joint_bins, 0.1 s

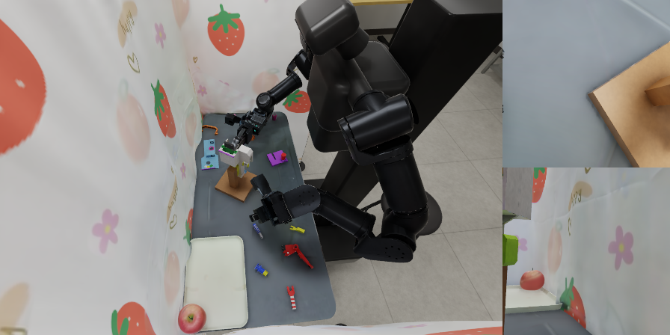R joints 15 -34 21 -97 -98 30 26, 334 -70 156, 54 84 0, 5 -2 -100, 38. L joints 29 36 -18 -134 -36 53 -52, 264 213 81, 31 -27 -91, -89 -42 -17, 36. Camera 323 575 956, -5 -56 -83, -100 10 0

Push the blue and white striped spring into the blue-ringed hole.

128 128 128 128 128 128 128 89 123 132 129 132 131 132 119 86
